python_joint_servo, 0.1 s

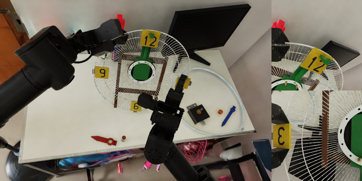R joints -8 -26 24 -117 115 54 78, 522 -373 222, 72 -59 -36, 41 -6 91, 54. L joints -83 19 -64 -83 26 45 -25, 661 -118 364, 62 -63 -47, -76 -32 -57, 3. Camera 158 -11 893, 44 -20 -87, -15 -98 14
right.servo_j([-0.145, -0.458, 0.425, -2.036, 2.001, 0.949, 1.353])
right.gripper.move(0.054)
left.servo_j([-1.443, 0.326, -1.121, -1.456, 0.456, 0.786, -0.443])
left.gripper.move(0.003)

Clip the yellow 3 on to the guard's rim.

right.servo_j([-0.167, -0.443, 0.432, -2.005, 1.986, 0.950, 1.334])
right.gripper.move(0.013)
left.servo_j([-1.444, 0.324, -1.124, -1.451, 0.459, 0.791, -0.451])
left.gripper.move(0.000)
